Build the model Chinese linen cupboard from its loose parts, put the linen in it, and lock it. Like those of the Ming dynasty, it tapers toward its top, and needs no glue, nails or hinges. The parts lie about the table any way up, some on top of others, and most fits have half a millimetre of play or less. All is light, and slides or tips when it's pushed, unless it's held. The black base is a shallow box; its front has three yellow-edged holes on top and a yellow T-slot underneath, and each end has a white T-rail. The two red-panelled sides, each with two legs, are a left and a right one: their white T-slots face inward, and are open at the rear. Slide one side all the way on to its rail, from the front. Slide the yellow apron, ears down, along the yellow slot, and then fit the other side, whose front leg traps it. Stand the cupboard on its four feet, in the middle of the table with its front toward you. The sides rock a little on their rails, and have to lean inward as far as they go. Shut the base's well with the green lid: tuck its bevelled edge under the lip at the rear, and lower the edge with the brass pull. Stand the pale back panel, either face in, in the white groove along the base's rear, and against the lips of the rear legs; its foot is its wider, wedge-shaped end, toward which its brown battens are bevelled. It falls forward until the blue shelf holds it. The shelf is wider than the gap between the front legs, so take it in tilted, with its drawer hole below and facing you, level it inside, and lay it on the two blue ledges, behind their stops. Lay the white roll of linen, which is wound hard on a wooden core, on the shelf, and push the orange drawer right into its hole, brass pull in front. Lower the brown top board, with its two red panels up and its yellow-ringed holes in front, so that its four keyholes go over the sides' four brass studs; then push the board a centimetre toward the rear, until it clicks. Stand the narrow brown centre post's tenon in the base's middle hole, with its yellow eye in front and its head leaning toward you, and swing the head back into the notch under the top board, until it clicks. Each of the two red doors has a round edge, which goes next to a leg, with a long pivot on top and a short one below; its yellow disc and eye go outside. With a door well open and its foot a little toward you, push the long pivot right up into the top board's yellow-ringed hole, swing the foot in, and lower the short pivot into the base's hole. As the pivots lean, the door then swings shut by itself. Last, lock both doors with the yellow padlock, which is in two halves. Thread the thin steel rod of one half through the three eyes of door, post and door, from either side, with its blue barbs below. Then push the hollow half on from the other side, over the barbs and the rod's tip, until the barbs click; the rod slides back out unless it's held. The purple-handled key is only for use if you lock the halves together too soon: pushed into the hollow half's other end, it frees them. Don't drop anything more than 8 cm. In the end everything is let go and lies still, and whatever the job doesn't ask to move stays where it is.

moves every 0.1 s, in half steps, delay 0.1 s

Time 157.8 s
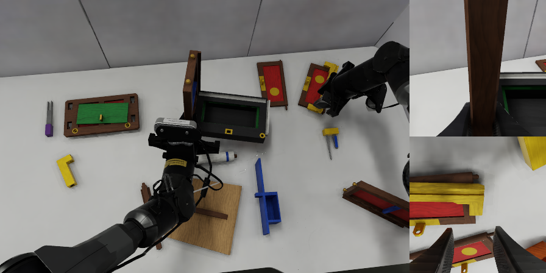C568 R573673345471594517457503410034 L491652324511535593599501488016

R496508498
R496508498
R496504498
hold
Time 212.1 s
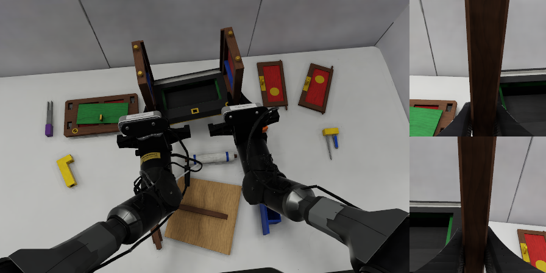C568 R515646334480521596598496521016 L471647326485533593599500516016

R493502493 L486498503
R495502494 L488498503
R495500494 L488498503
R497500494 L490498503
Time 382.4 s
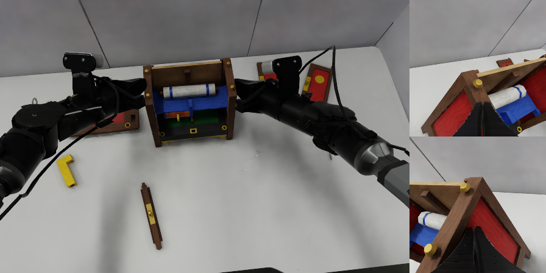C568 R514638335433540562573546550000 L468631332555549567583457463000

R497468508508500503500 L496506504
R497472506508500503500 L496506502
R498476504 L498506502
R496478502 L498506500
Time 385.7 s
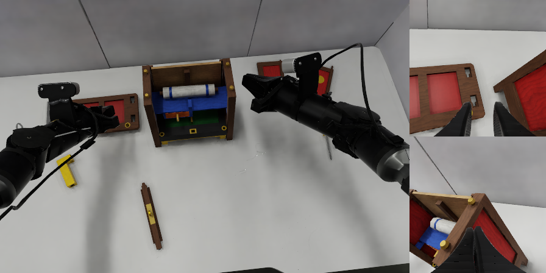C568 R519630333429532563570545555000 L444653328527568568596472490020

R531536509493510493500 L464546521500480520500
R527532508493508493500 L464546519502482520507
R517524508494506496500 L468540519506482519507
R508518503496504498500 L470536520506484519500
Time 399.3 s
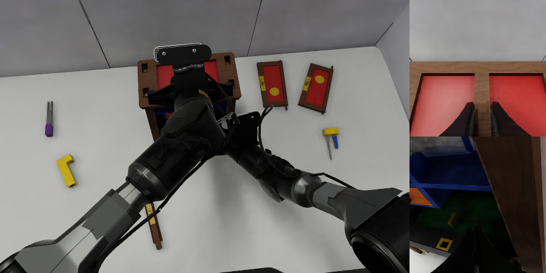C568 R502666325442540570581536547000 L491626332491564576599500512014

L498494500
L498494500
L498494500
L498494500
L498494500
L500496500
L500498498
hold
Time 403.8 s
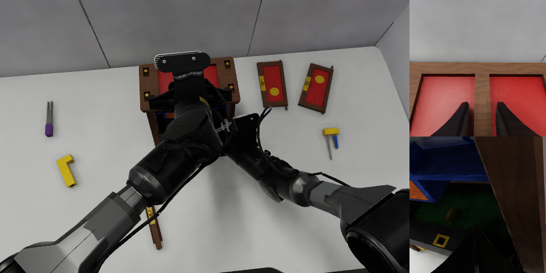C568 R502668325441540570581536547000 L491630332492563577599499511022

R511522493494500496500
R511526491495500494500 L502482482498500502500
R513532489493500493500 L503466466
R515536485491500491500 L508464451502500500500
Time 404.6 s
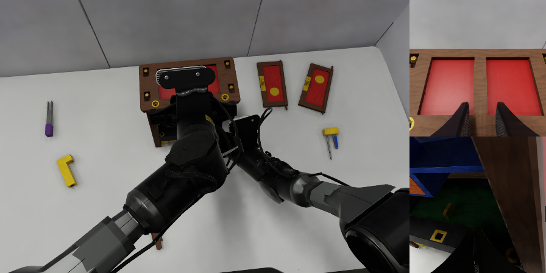C568 R502669324441541570581536547000 L492626322491560580599500511022

R518552479487500487500 L505506446532500499500
R518550479487500487500 L502518474522500498500
R518550479487500487500 L500530500512500499500
R518552481485500487500 L499520514
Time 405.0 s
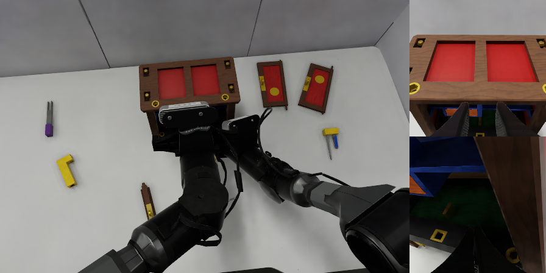C568 R502669324441541570580536548000 L493629315491548587599499511022

R518550481485500487500 L499514516
R515546483487500489500 L497508516
R515546483487500489500 L496500518
R515546483487500489500 L496500518
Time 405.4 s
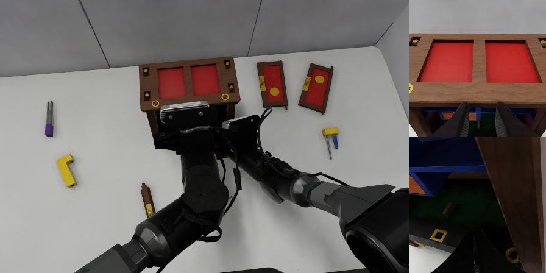C568 R502669324441541569580535548000 L493631318491547588599498511022

R515546483487500489500 L497502516
R515546483487500489500 L493500515502498502500
R515546483487500489500 L490500517
R515546483487500489500 L489500515
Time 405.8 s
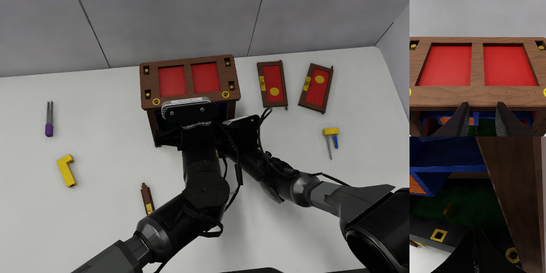C568 R502669324441541570580535548000 L494630319491546588599498511022

R515546483487500489500 L489502513
R511526489493500493500 L491502509
R508512497496500496500 L492504505
R504502500498500498500 L494504503
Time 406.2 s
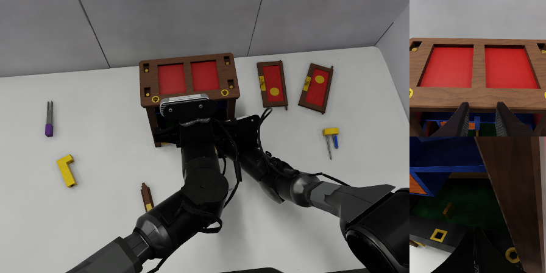C568 R502669324441541570580535548000 L493630320491546589599498512022

R504498500500500500500 L494504503
R504494502500502500500 L496502498
R501490506502502502500 L497500492500500500500
R501484508 L497498488
R499480508504500504500 L497498484
R499480508504500504500 L497496488
R497478508 L499498488
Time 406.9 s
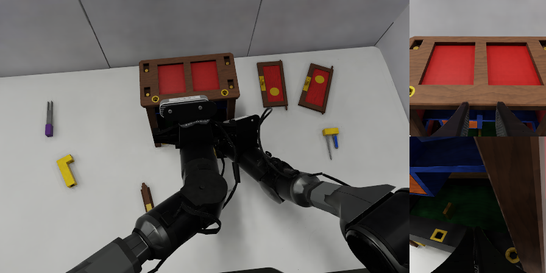C568 R502669324441541570580536548000 L492631320490546588599499511022

R497476508 L503502486498500500500
R496474506504500502500 L505504484
R496474506 L505502486
R495474508 L503500488
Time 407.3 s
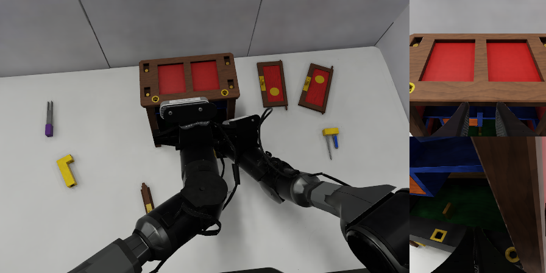C568 R502669324441541569581536547000 L492631319490546588599499511022

R495474508 L501500490
R495474508 L501500490
R495474510 L501498492
R497474510 L499496494
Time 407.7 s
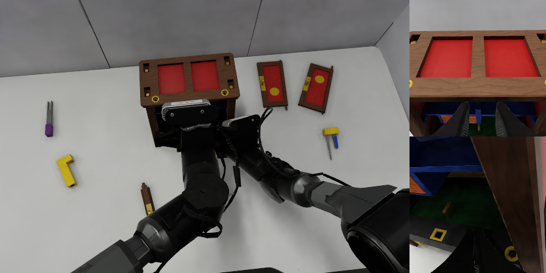C568 R503669324441542569581536547000 L493632319491546588599500510022

R495474510 L496496496
R495478508 L496496498
R496484506 L496496500
R498490504
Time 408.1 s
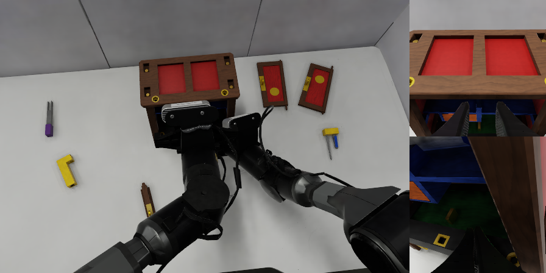C568 R502667325441541570581536547000 L493631318491547588599500511022

R498494502
R498496502
hold
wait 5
R513498485 L502498482
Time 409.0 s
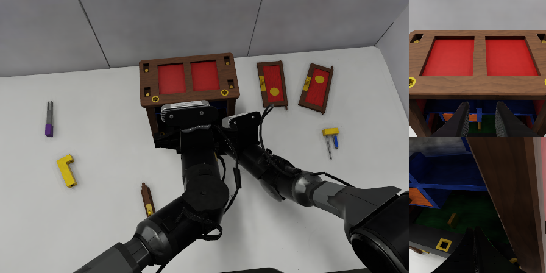C568 R502666325441539570580536547000 L493631318491547588599499511022

R528494472500500498500 L503494466
R542490453 L504496448497506508500
R551490442 L505502438495510516500
R557484439500500498514 L502512450490514523500
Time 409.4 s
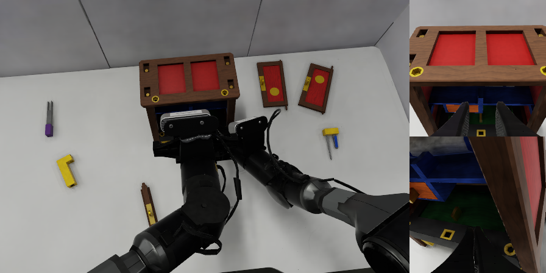C568 R505664322440539570580536548000 L493631314491547588599500511022

R559476439500498500508 L499518464489516529500
R555474444500498502505 L496520476489516529500
R555466448502496504500 L496520482489516529500
R556462451503496506505 L495520486490516527500
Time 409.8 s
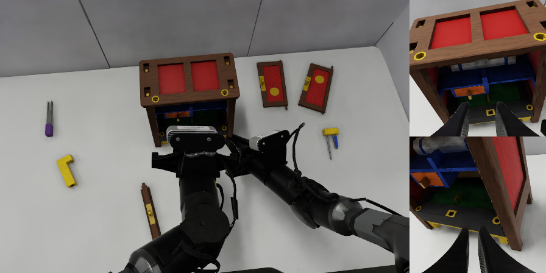C568 R514658311439537570579536549008 L492633306491551586599515502022

R558456451505496508505 L495520486490518527500
R541470463503498506500 L497514490492514519500
R541468465505498506507 L499516490492514519500
R545462462507498507507 L501518492490516521500
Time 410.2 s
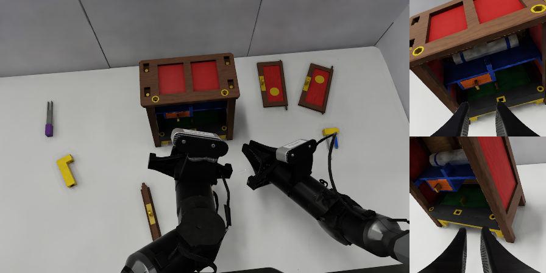C568 R522650305436532570576538552013 L491636304490554584596528494022

R554452456509496509500 L501522490488518523500
R539466465507496507500 L503516492490516517500
R537466465509498507508 L503518492490516517500
R541460463511498507508 L501518492490518519500
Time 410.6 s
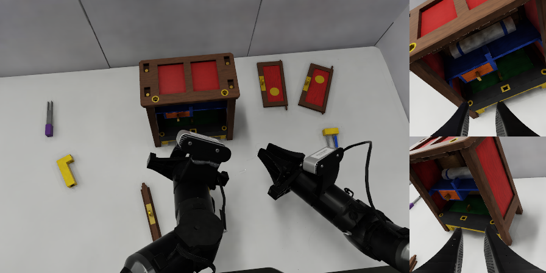C568 R529642300434524571574539556020 L490638303489557582591538486022

R550450458513498509500 L499522492488520523500
R535466467509498507500 L501516494490516517500
R535466467510498505505 L501518494491516515500
R541460463514498503505 L501520492490518517500
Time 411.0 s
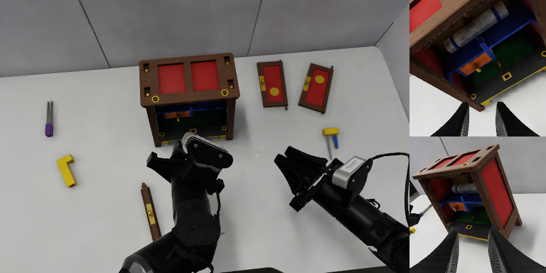C568 R536633295432514572571537560026 L489641301488560579585548476022

R550450458516498503500 L499522490488522521500
R531470467510498503500 L503518494491518515500
R524482452508496501500 L501520492490520519500
R527490438506496497500 L499526490486526525500
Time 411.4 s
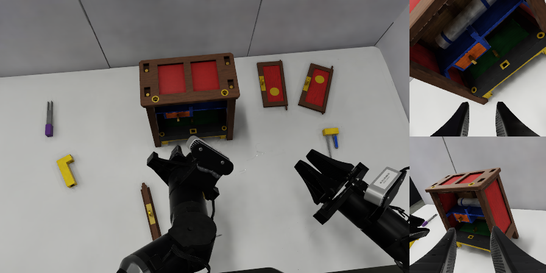C568 R543625289431506572570532564030 L488644299489563577577555467022

R520496450 L499522492488522519500
R507506468 L499524490488524521500
R503510490 L497526488486526525500
R504510498 L495530484483532531500
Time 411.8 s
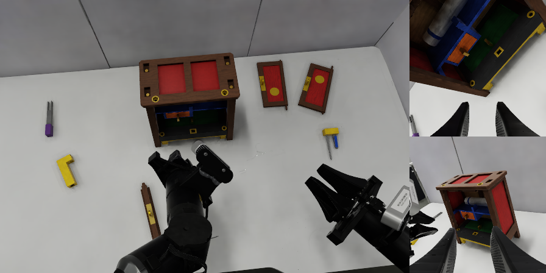C568 R545623282429505570569528567030 L486647297489566574565561455022

R502510498 L494532481481536533500
R502510498 L496532482481536531500
R504508500 L496532482481538531500
R504504502 L496532480481538531500
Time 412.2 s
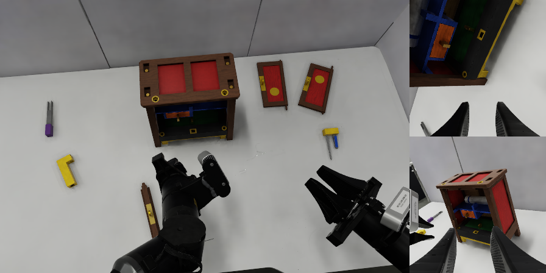C568 R545624282429505571569529567030 L484652294488571569543566439022

L496532480481538531500
L494532479481538529500
L494530479482540527500
L494530477482540527500
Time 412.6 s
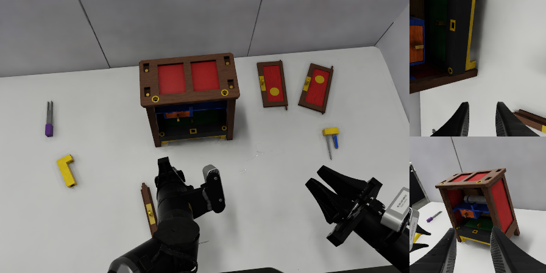C568 R545624282430505571569529566030 L482657290487576564518565426022

L496530478482542527500
L496530478482542527500
L496528478482542525500
L494528475482542525500
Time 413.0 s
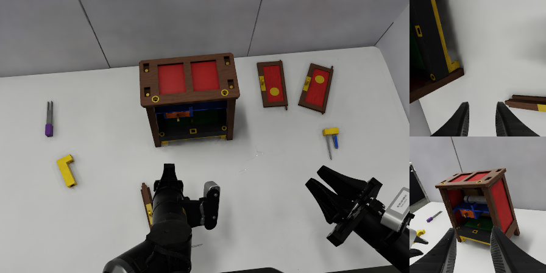C568 R545624282430505571569529566030 L479661286487580558491557419022

L494528475484542523500
L494528473484542523500
L494528473482544523500
L494526473482544523500
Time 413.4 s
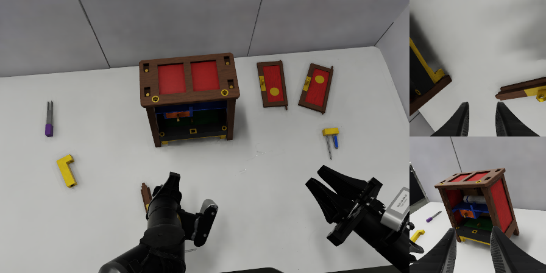C568 R545624282430505571569529566030 L477665282487584553465546419022

L494526473482544521500
L494526473482544519500
L492526471482544519500
L492524471482546519500
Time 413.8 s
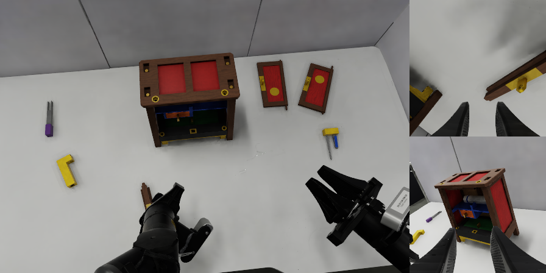C568 R545624282430505571569529566030 L475668278487587548444534424022

L492524471482546519500
L492524471482546519500
L493522469483546517500
L498516480489532509500
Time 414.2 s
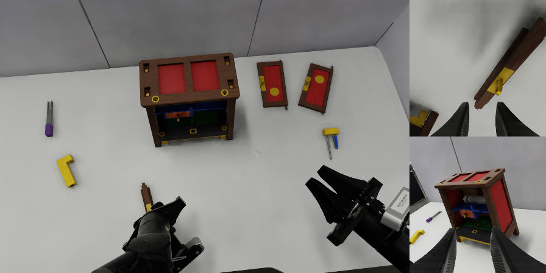C568 R545624282430505571569529566030 L472672272487590541422517439022

L500514482489530507500
L499514484491528507500
L498514482489530507500
L499512488492520505500
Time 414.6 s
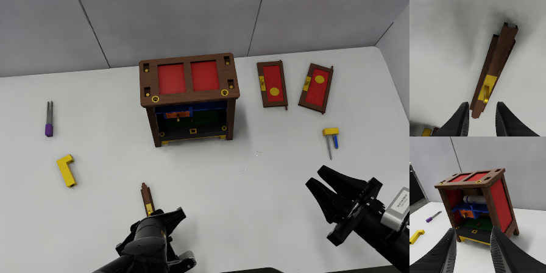C568 R545624282430505571569529566030 L470673270488592538414509450022

L501512488494520503500
L501512488494520503500
L499512486492522505500
L499512486492524505500
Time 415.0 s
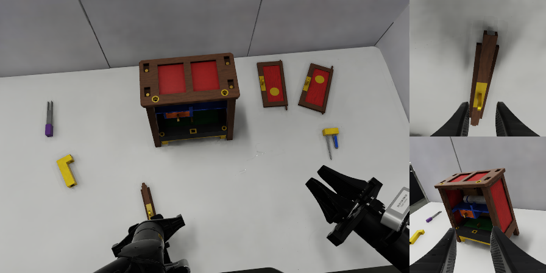C568 R545624282430505571569529566030 L469675267488593536409503459022

L501510488494518503500
L503508494496512500500
L506506499498506498500
L508504499
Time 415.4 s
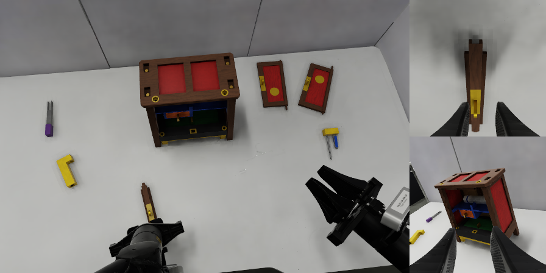C568 R545624282430505571569529566030 L468676265487593533405499468022

L506504499
L506504501
L506504499
L502502500
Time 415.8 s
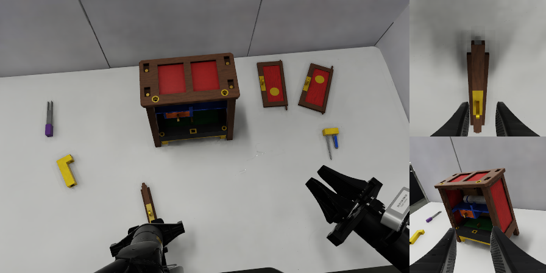C568 R545624282430505571569529566030 L469676265489594533405500469022

hold
hold
hold
L498518502
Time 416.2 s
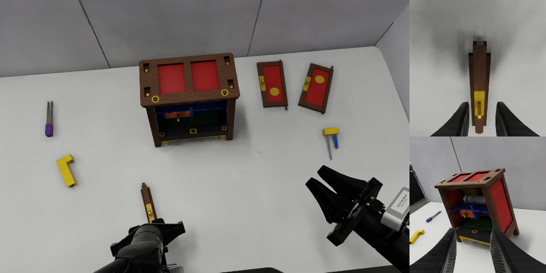C568 R545624282430505571569529566030 L469676265489594533405500470022

L498530504498500502500
L497536506
L497530506
L497526506
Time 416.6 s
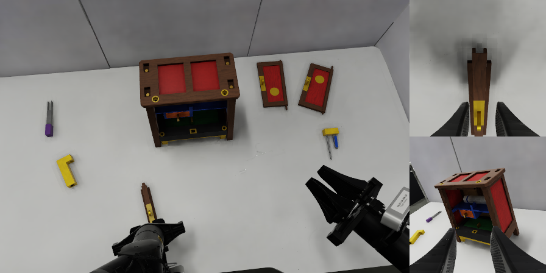C568 R545624282430505571569529566030 L469680266489594532405500469022

L497524506
L497522506
L497520506
L497520508
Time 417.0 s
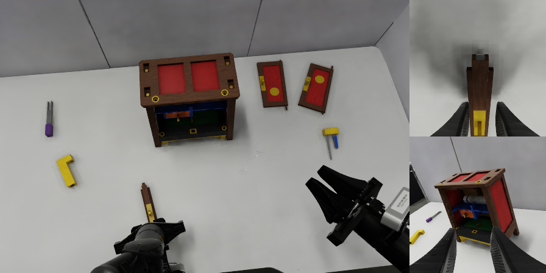C568 R545624282430505571569529566030 L469683266489594532405500469022

L499520508502500500500
L499514506
L500508504
L500506504
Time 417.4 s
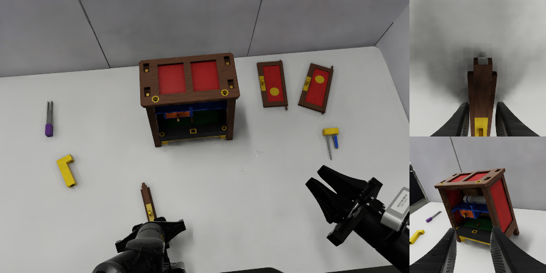C568 R545624282430505571569529566030 L469685267490594533405501469022

L498506502
L498504502
L498504502
hold
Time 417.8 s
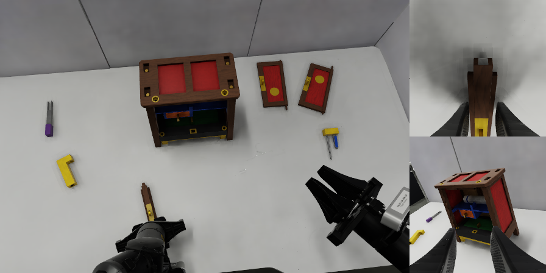C568 R545624282430505571569529566030 L469685267490594533405500469022

hold
hold
hold
L500502500498500500478
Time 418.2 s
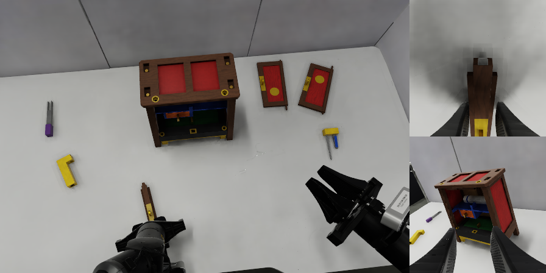C568 R545624282430505571569529566030 L469685268490594533405500469022

L500502500498500500478
L498502498498500500490
L500502498500500500490
L500502498500500500490
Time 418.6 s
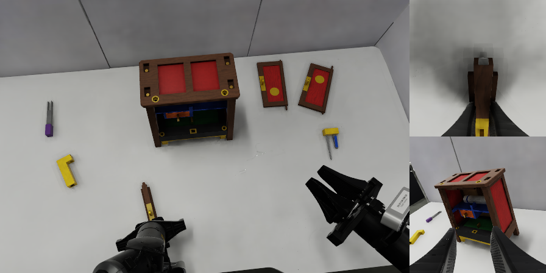C568 R545624282430505571569529566030 L469685268490594533405501470011

L500484502
L499468506
L502464500
L502462496
L502468500
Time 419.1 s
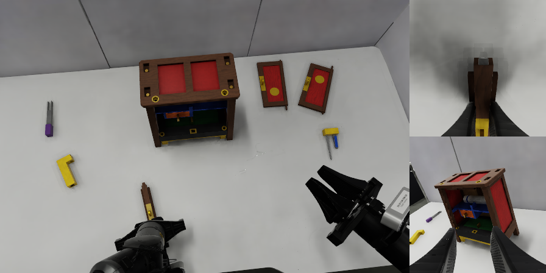C568 R545624282430505571569529566030 L469684267490594531404500470011

L504476502
L504482502
L506484503
L506482504
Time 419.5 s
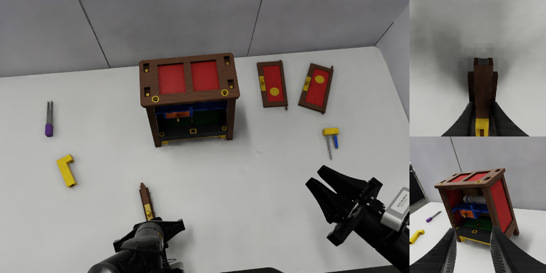C568 R545624282430505571569529566030 L468682267490594531405500470011

L506482504
L504486504
L504492502
L502496502
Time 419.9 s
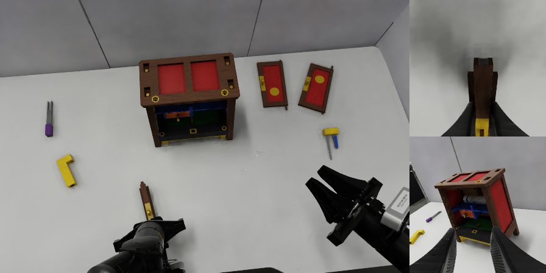C568 R545624282430505571569529566030 L469681267490594532405501469011

hold
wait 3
L524500496497492486490
L549500494496484472490
L571486496497480460490
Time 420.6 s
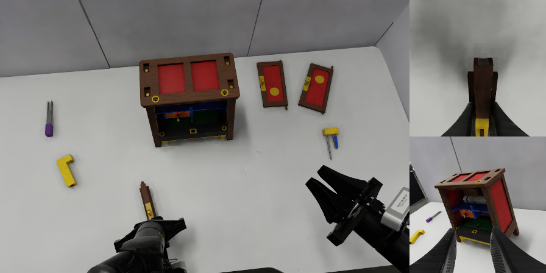C568 R545624282430505571569529566030 L470680267491594532406502467011

L584472501502478452490
L584456503504478450490
L582446505504478450490
L574444502502478450490
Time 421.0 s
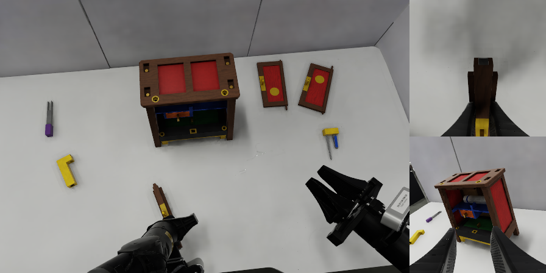C568 R545624282430505571569529566030 L481676267509594533413523457011

L570444500502478450490
L564448498498476450490
L562452497496476449490
L558458497494476451490
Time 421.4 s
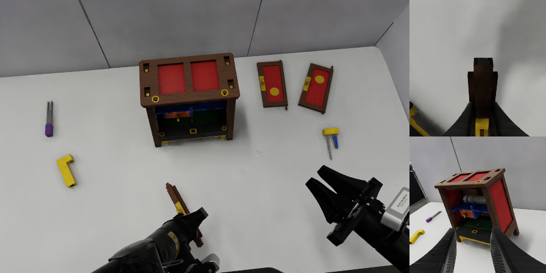C568 R545624282430505571569529566030 L491667267527589536427544447011

L558460499494476451490
L554460501492474451490
L552460504492474451490
L549460508492472453490
